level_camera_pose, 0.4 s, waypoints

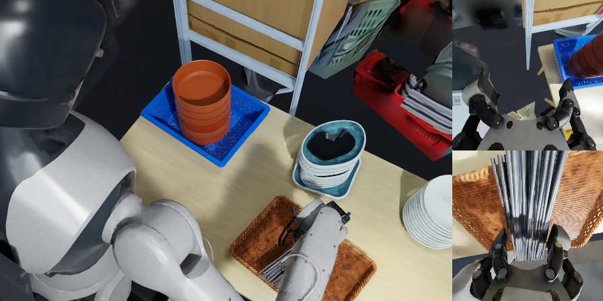R 223 1187 336, 4 100 5, 65 1 -76, 85. L -386 1012 930, 60 56 57, 70 -2 -71, 121. Camera 1277, 0 88 48, 100 0 0
R556797334504600505565501424085 L404753483560556557570498429121

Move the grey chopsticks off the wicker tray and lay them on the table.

R556794334505600504565500424044
